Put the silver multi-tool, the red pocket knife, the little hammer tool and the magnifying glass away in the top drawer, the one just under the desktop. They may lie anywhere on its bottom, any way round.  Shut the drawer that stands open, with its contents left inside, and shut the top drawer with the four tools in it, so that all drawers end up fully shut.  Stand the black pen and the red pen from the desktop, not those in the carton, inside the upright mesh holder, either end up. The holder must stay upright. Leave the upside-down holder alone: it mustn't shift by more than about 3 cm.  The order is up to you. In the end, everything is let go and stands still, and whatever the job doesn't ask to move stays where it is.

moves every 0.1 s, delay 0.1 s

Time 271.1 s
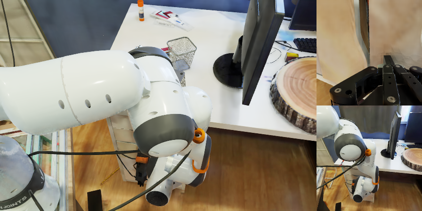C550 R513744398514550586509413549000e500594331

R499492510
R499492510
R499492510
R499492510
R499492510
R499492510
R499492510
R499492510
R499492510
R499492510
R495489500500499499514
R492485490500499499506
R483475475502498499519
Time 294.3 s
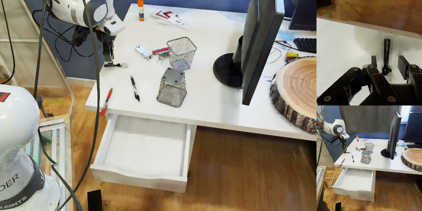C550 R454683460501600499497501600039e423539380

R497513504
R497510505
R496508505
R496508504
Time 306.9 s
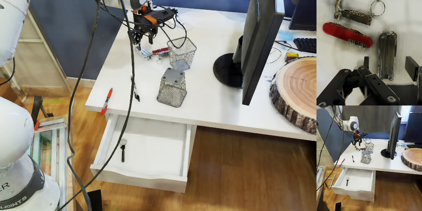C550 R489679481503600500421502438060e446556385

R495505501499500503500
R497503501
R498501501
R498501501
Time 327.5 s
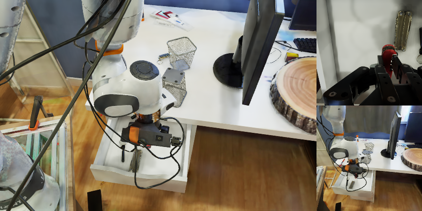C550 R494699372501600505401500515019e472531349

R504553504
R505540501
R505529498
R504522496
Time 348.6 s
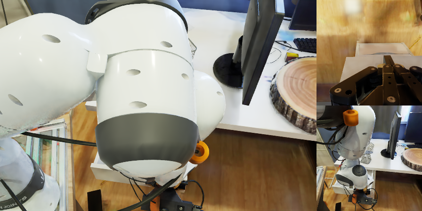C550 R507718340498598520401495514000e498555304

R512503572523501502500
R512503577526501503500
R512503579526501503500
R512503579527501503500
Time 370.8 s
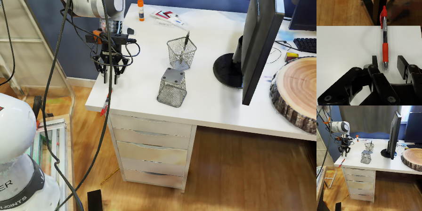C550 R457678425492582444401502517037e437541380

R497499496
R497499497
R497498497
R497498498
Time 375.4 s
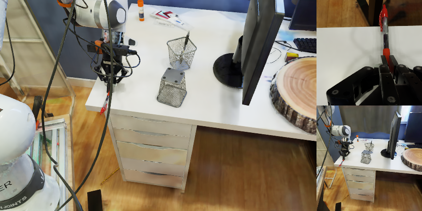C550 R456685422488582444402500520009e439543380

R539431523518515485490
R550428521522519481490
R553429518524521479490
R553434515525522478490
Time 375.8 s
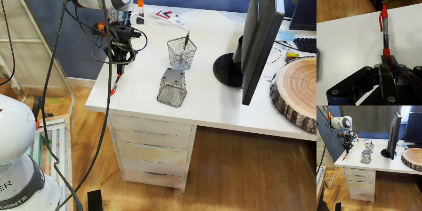C550 R469669433494592462407509536009e438532373

R552438514525522478490
R550442513525522478490
R549445514525521478490
R548447515525521478490
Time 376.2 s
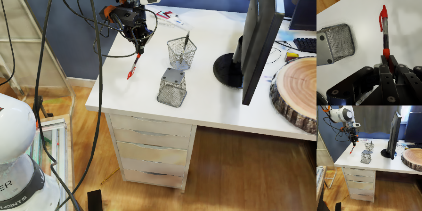C550 R489652441510599488422516560009e437521362

R548448516525522478490
R548449517525522478490
R548450518525522479490
R548453519525521480490
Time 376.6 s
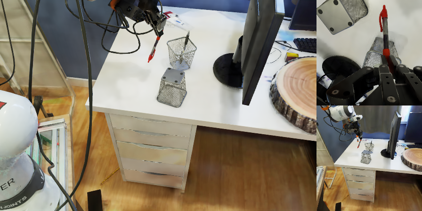C550 R506637448535593508442514580009e434516357

R548456520525521480490
R545463519523519481490
R542471520521518482490
R536482520517514484490
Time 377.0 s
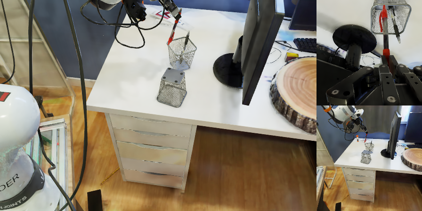C550 R523624453557579522466499594009e430517358

R533489522513512485490e478527535
R524500519508507488490e483526532
R517507515504504491490
R511505511502501494490
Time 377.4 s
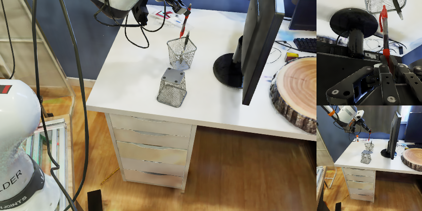C550 R529624456566571523475491596009e426521365

R508499508500500495490
R506493507500500495490
R506490506500499496490
R505490505500499496490
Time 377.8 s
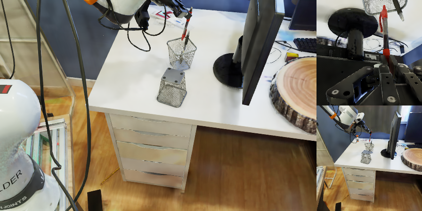C550 R530627457568570523476491597009e425524368

R504491504499499496490
R504491504499499496490
R504492504499499496490
R504492504499499496490
R504492504499499496490
R503491504499499496490
R503491504499499497490
R503493504
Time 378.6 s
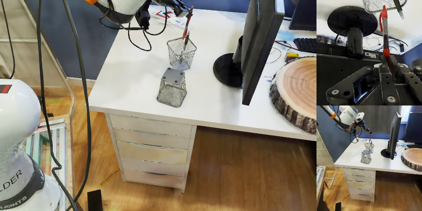C550 R531626458568569524476491597009e425525369

R503494503
R503495502
R503495501
R503495501
R503495501
R503495501
R503495501
R503496501
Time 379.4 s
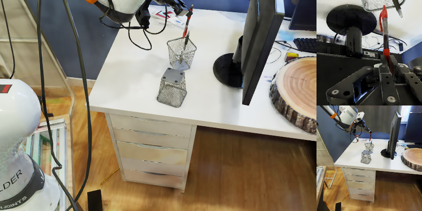C550 R531625458569569524475491596009e425525369

R502497500
R501498499
R501499499
hold
R501509499
R501518498
R501536498
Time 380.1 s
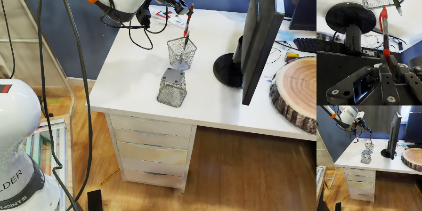C550 R531625458569568524475492596009e425525369

R501550499
R501560500
R503565501
R504560503
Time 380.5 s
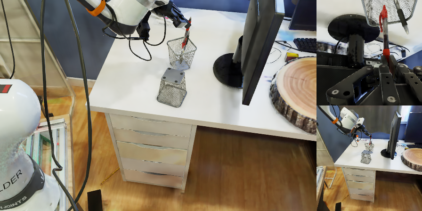C550 R530639457569569523476493597009e423533376

R505554505
R506542506
R506533507
R505523507
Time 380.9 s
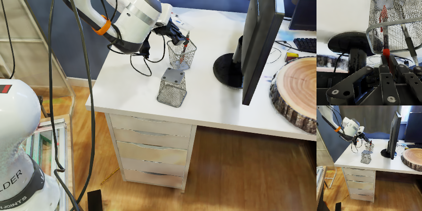C550 R530655456569569522475494597009e421545384

R505518506
R504510505
R504505504
R503502503503500500516
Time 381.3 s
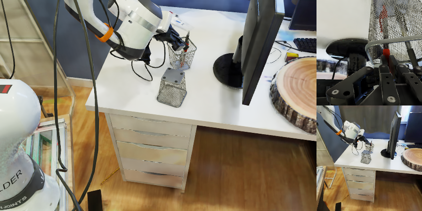C550 R531660457570568522475494597009e421551386

R503501503502501500516
R502501502502501500516
R501501502502501501508
hold
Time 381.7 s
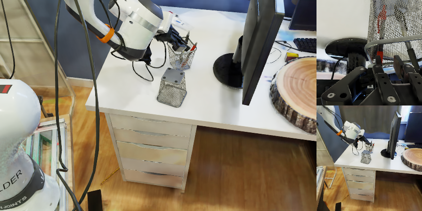C550 R531660457570568523475494597025e421551387

hold
hold
hold
hold
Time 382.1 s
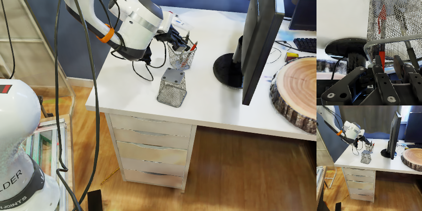C550 R531660457570568523475493597025e421552387

hold
hold
hold
hold
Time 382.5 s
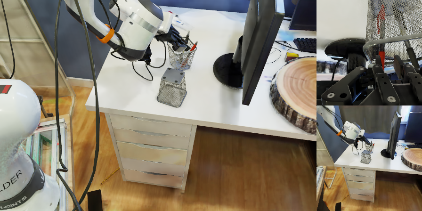C550 R531661457570568523476492597025e421552387

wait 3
R493491498
R487483497
R475465492
R463449487
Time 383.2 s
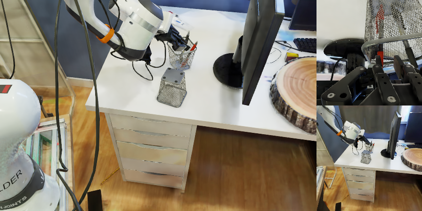C550 R530658459570567525475491596025e419549386

R458443480
R456445474498502501500
R463458471497502502500
R470469471496502502500
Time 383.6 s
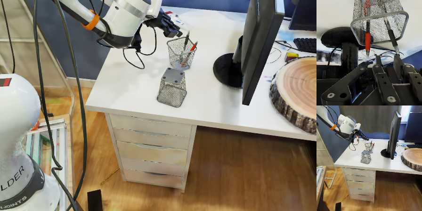C550 R520642460571565527473489596025e412540380

R480482474496502502500
R488491478496502502500
R493495482497502501500
R495497484497502501500
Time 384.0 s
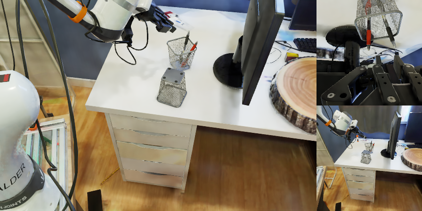C550 R516639457570567526474490596025e409534376

R495497486497501500500
R495496487497501500500
R495496487497501500500
R495496488497501500500
R495496488
R495495488
R495495488
R495495488
R495495488
R495495488
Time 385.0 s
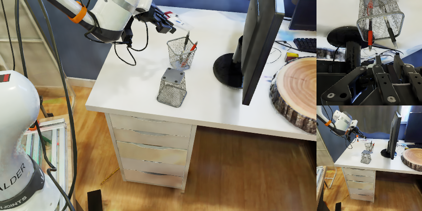C550 R516639456570567526474491596025e409534375

R496496489
R497497492
R498498495
R500499497
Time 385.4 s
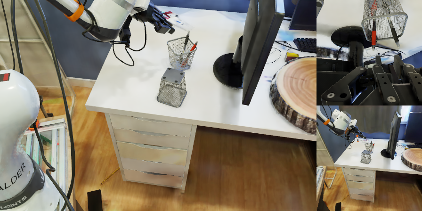C550 R515638454570567524474492596025e409531374

hold
hold
hold
hold
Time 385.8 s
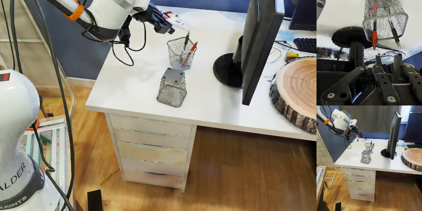C550 R515638453570568524475492596025e409531373

hold
hold
hold
hold
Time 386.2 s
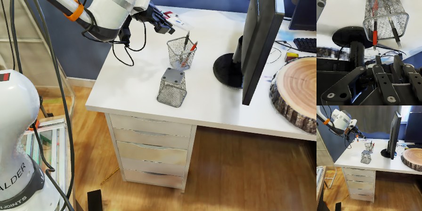C550 R515638453570568524475493596025e409531373

hold
hold
hold
hold
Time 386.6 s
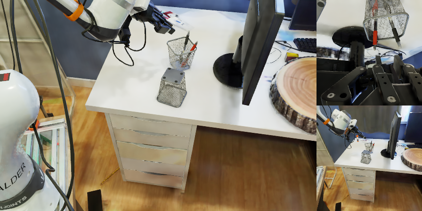C550 R515638453570568523475493596025e409531373

hold
hold
hold
hold
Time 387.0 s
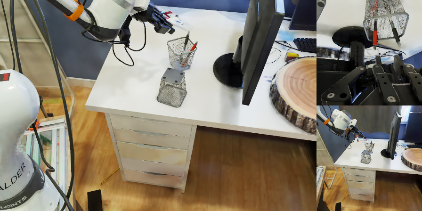C550 R515638453570568523475493596025e409531373

done
